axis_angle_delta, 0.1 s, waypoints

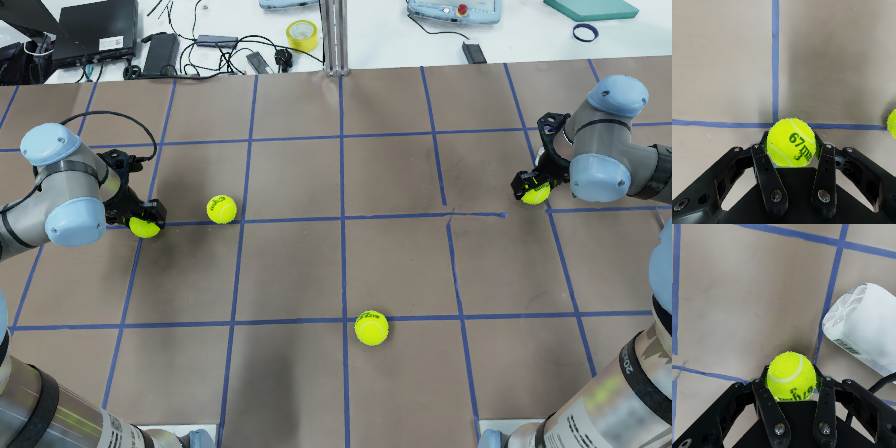R 590 -447 23, 0 0 -100, 20 -98 0, 67. L 538 456 25, -1 0 -100, 3 -100 0, 66. Camera 178 -12 791, 41 3 -91, -2 -100 -4

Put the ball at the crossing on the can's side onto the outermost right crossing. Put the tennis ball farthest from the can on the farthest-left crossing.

right position: -0.3 0.0 2.3; rotation: 0.12 0.99 -0.01 0.2; gripper: 2.6
left position: -0.1 0.0 1.8; rotation: 0.08 -1.00 -0.05 0.5; gripper: 2.5
